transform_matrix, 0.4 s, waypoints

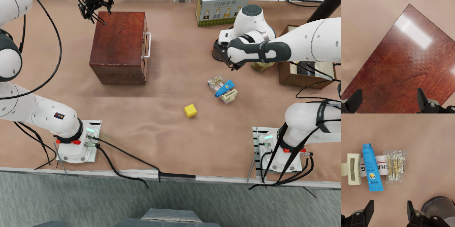R 361 -252 167, 0 -3 -100, 83 56 -1, 58. L 488 382 331, 0 0 -100, 63 -77 0, 88. Camera -248 27 1080, 34 2 -94, 4 -100 0
right matrix: -0.560 0.829 0.004 0.361 0.828 0.560 -0.030 -0.252 -0.027 -0.013 -1.000 0.167; gripper: 0.058
left matrix: 0.773 0.634 -0.001 0.488 0.634 -0.773 -0.001 0.382 -0.002 0.000 -1.000 0.331; gripper: 0.088

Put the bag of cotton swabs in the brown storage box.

right matrix: -0.612 0.791 -0.002 0.355 0.791 0.612 0.002 -0.221 0.003 -0.001 -1.000 0.111
left matrix: 0.774 0.634 -0.001 0.488 0.634 -0.774 -0.001 0.382 -0.001 0.000 -1.000 0.331
